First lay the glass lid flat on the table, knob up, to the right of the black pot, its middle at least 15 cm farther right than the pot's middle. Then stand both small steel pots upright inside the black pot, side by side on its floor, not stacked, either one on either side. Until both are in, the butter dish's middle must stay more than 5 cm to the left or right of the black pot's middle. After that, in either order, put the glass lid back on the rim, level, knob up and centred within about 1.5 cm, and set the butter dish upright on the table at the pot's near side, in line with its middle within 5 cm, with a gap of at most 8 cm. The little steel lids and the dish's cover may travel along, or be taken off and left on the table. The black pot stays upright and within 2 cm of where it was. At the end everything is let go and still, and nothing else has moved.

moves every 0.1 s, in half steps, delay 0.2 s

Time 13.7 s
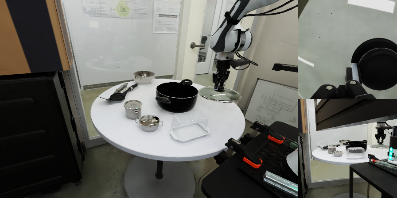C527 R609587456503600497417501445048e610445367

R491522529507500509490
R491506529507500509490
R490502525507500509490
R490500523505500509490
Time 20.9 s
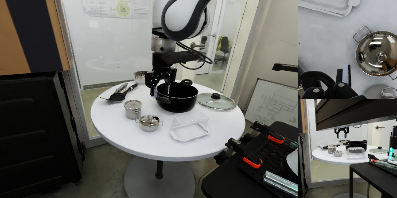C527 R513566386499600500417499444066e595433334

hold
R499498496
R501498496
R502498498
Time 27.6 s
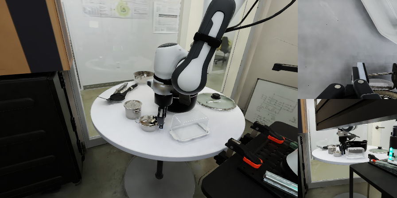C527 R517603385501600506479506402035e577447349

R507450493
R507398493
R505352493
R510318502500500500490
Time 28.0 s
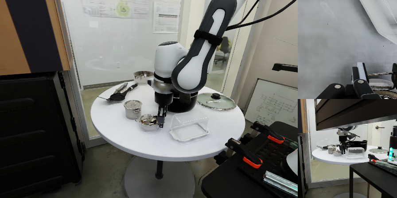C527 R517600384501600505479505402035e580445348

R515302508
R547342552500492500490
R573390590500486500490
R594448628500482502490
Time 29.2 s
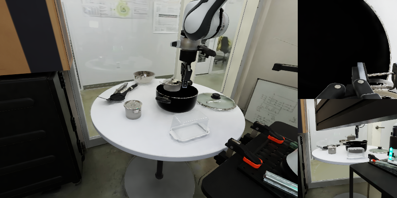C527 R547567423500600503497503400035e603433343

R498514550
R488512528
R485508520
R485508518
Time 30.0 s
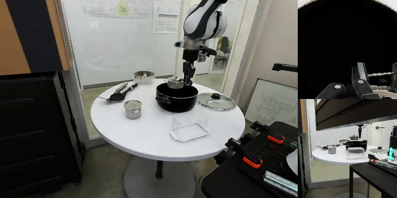C527 R551568435500600502503502400035e603436350

R501502504
hold
R502496498
R503496496
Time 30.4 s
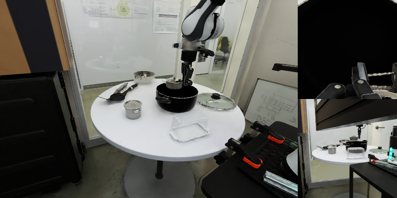C527 R550569436500600502503502400035e602437352

R501496496
R503496496
R503496496
R503496496
R503496496
R503496496
R503496496
R503496496
R503498496
R503498496
R503500496
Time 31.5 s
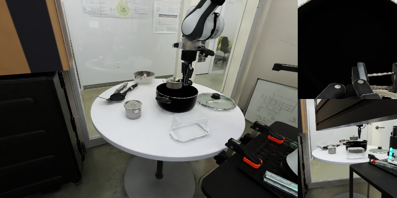C527 R550569436500600502503502400035e602437352

R503502496
hold
hold
hold
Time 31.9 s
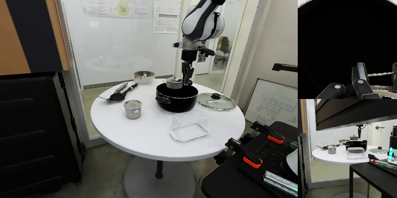C527 R551569436500600502503502400035e602437352

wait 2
R495524507
R490548511
R490582511
R490610513
R490630511
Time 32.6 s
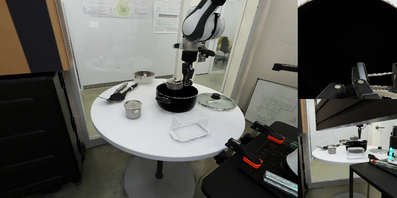C527 R551571435500600501503501400035e601438353

R490636511
R488622510
R486606510
R486582512
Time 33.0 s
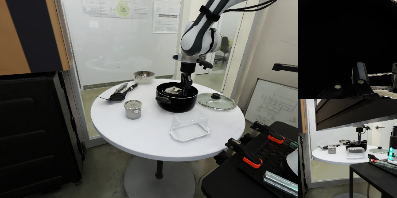C527 R551586434500600500502500400035e598443360

R486564514
R485548516
R488540514
R489530517
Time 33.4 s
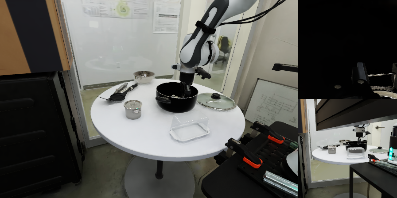C527 R550596433500600500502500400035e594448365

R491524517
R491520517
R491520517
R491520517
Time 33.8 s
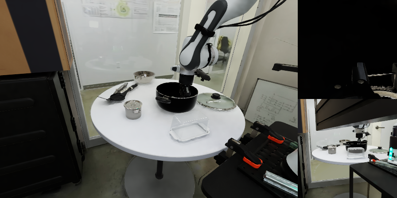C527 R550598432500600500502500400035e594449366

R491520517
R492518515
R494514511
R495508505
hold
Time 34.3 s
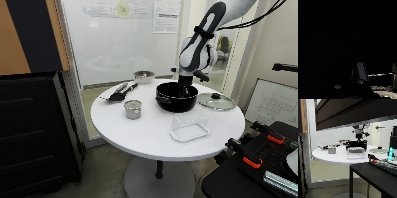C527 R549600434500600502503502400035e593451367

hold
hold
hold
hold
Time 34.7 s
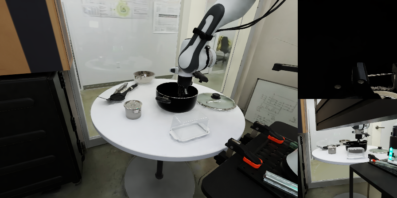C527 R549601435500600502503502400035e592452368

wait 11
R502498498500500500514
R502498498500500500512
R502498498500500500512
R502496500500500500506
R500496502
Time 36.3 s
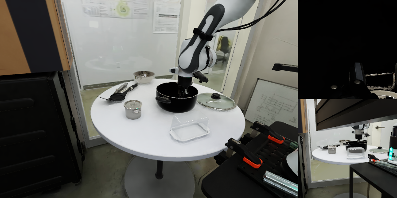C527 R549601434500600502503502400044e592452368

R499496504
R499496504
R500496502
hold
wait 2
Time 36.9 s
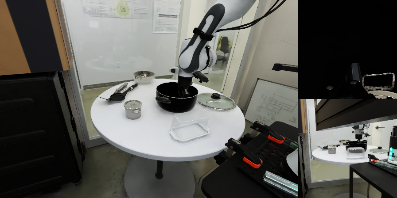C527 R549601434500600502503502400047e592451368

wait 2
R503476496
R505452493
R505402493
R506360489494500499500
R489334482492508499500
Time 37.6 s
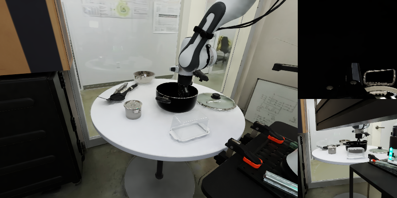C527 R549598435500600503503503400047e593449366

R470324473492516501500
R420368451493538503500
R378416435493556503500
R344464423493568503500
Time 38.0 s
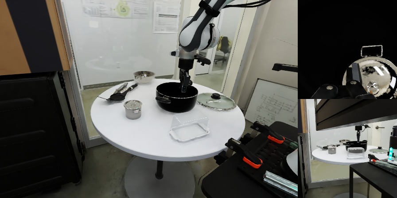C527 R547576435501600502498502400047e598440356

R326494423494574501500
R323506428494576501500
R323512438494578501500
R326514445494580499500
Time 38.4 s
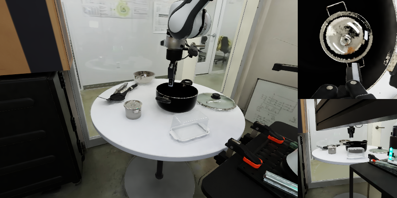C527 R527566423500600502466502406047e595438348

R328516449494580499500
R341516457494574497500
R354516463494566497500
R401518483494546497500
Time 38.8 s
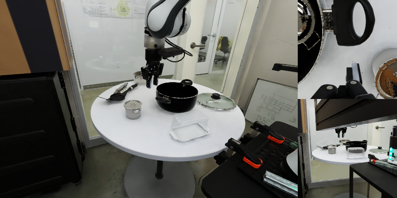C527 R502565412498600501433500426047e585441347

R441518499496526497500
R474518510496514497500
R490516513497506495500
R493514509495504495500
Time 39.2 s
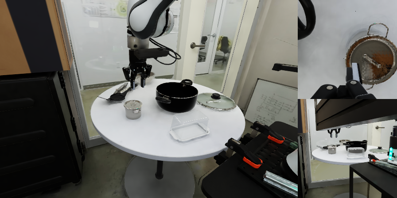C527 R488566407498600501418499443047e578446347

R491514505494502497500
R488514502
R490512500
R494506499
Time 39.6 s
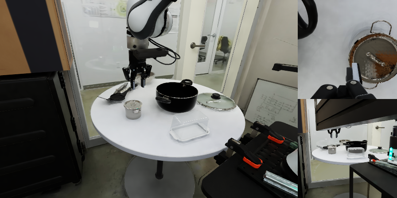C527 R488566409499600501417500444047e577447348

R496502497
R499496496
R501496496
R503496496
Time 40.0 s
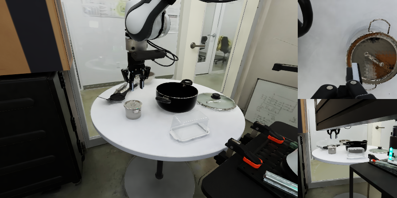C527 R486568409500600499416499445047e575449349

R504496499
R504496499
R504496499
R504496499
R504496499
R504496499
R504496499
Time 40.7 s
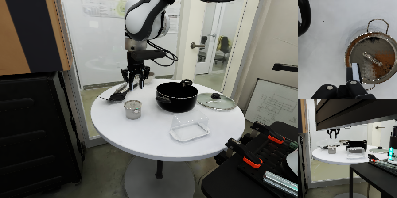C527 R486568409499600499417499445047e575449349

R504498499
R506498499
R506500499
R506500499
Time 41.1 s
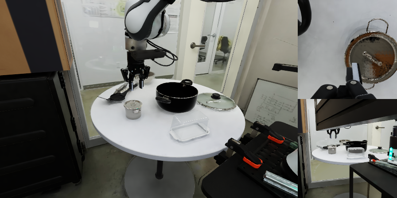C527 R486568409499600499417499444047e575449349

R504500499
hold
hold
hold
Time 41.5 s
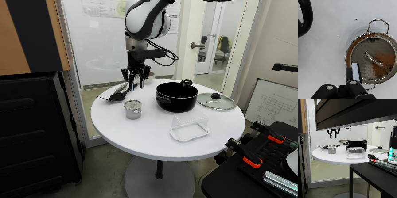C527 R487568408499600499417499444047e575449349

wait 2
R496522483500508500507
R495542467500514500507
R496588445502522500505
R495628430504528501500
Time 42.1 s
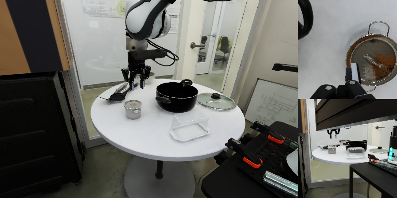C527 R487568408500600499416499445052e575449348

R492644446504524501500
R490644470504516501500
R488616498504510503500
R485590516506508503500
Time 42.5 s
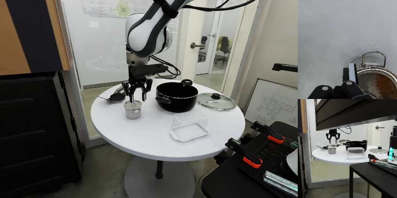C527 R489583398501600498412500453054e572451348

R483556518506506503500
R479532515504506503500
R474516512504504503500
R474510510504504503500
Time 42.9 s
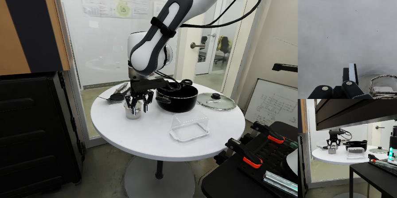C527 R491595397501600498411500455054e568456350

R474512510504504503500
R476514509
R479514507
R485514504
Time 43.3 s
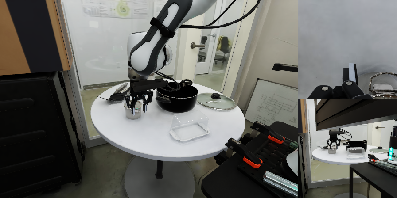C527 R490595398500600498410500456054e567457350

R491510503
R497504504
R501498504
R504496503
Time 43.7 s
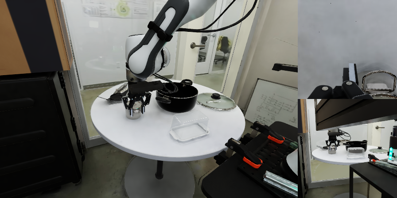C527 R487597398500600499410499457054e566459351

R504494501
R504496499
R504496499
R504496499
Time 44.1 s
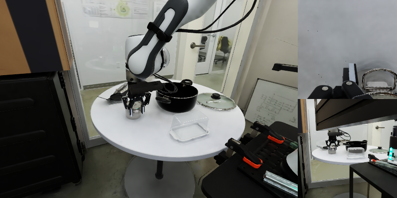C527 R487597399499600499410499457054e566459351

R504496499
R502496498
R502496498
R502496498
R502496498
R502496498
R503496496
R505498497
R505498497
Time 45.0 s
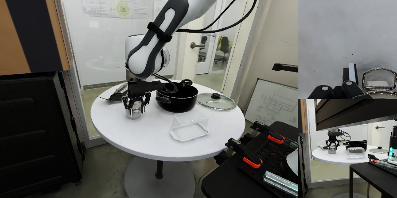C527 R487597399500600500410499457054e566459351

R505500497
R505500497
R505500497
hold
hold
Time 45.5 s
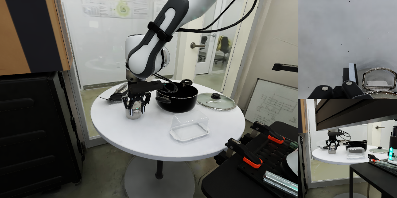C527 R487597399500600500410500457054e566459350

hold
hold
hold
R498500500500500500460
R498500500500500500460
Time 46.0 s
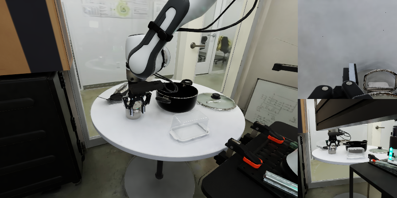C527 R487597399500600500410500457054e566458350

R498500500500500500460
R498500500500500500460
R498500500500500500465
R498500500500500500465
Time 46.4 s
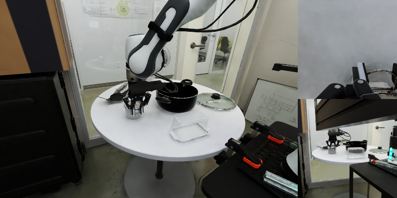C527 R487597399500600500410500457035e566458350

R498500500500500500465
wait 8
R504474499
R509448497
R507396497
R509350495
R518318501
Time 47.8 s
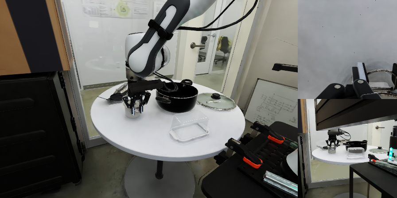C527 R487594399500600500410500457035e567457349

R528304502
R577350528498504500490
R619400555498506500490
R656458581498508500490
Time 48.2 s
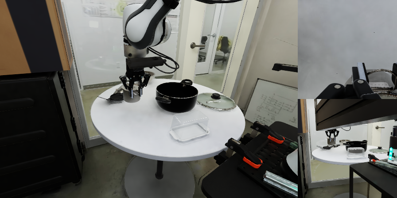C527 R487569400500600500410500457035e576447345

R672496593498506500490
R674510591496506501490
R667512588497506504490
R657508585499506508490
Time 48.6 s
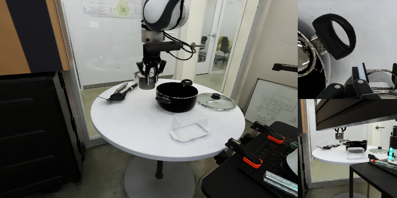C527 R508560412502600501407502462035e587439343

R653504586501506508490
R649502584501506508490
R645500583501506508490
R621500571501504508490
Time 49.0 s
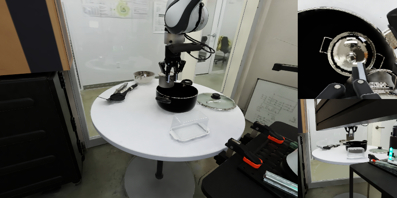C527 R533563426503600499405503467035e594437346

R596500559501502508490
R553500536503500509490
R519498519503498509490
R499498508503496509490
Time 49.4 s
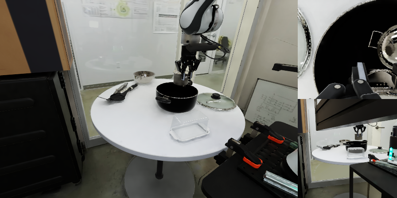C527 R553563437503600499404503472035e599436348

R491496503503496509490
R491496505503496509490
R491496503503496509490
R493496503501496506490
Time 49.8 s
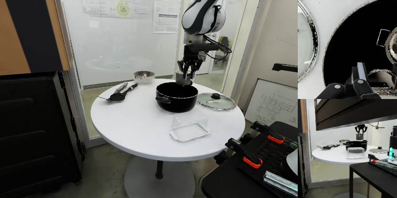C527 R555563438502600499404502472035e600436348

R498498502
hold
hold
hold
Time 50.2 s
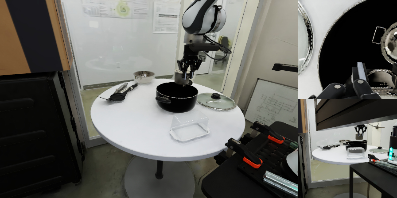C527 R554563438500600500405499470035e600436348

hold
hold
hold
hold
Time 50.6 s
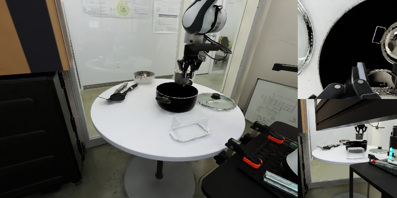C527 R554563439499600500405499470035e600436348

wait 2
R497524506
R496548512
R496582512
R498610510
R499626508
R499632508
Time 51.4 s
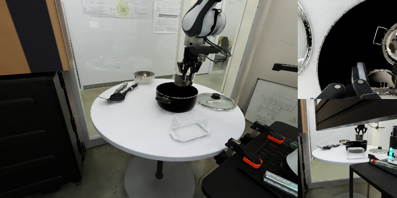C527 R554567439499600500405499470035e599437350

R497616508
R497600510
R497576510
R494558511
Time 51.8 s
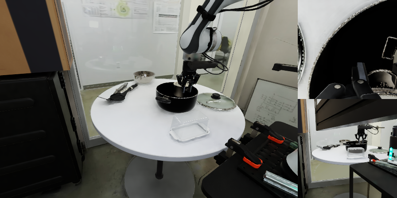C527 R555584438499600499405499470035e594443357

R494542513
R494534511
R494524513
R494520513
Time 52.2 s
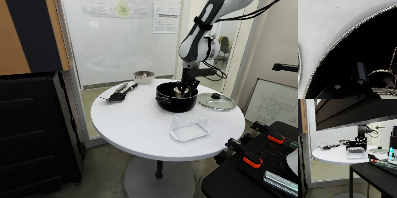C527 R555592438499600499405499470035e591447361

R492516513
R492514513
R492514513
R494514513
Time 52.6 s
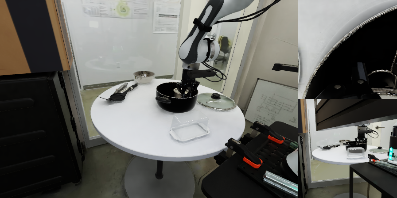C527 R555593438499600500405499470035e591447362

R494514511
R497510508
R497506504
hold
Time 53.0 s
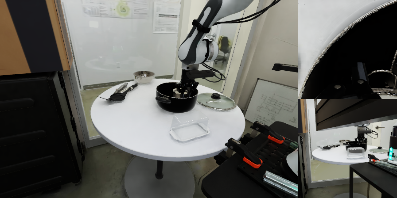C527 R554594439499600500405499470035e590448363

hold
hold
hold
hold
